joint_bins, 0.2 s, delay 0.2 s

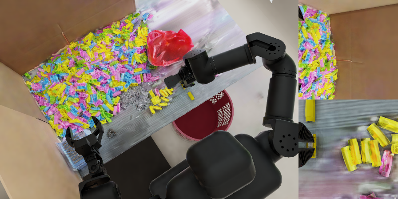R joints -102 -44 118 -113 -47 61 35, 413 -212 26, 0 0 -100, 100 -8 0, 9. L joints 2 20 28 -151 46 75 6, 471 297 252, 94 -14 -30, -14 -99 2, 94. Camera 147 167 1326, 22 -14 -97, -54 -84 -1

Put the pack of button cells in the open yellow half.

129 128 128 128 127 128 127 65 128 128 128 128 128 128 128 255
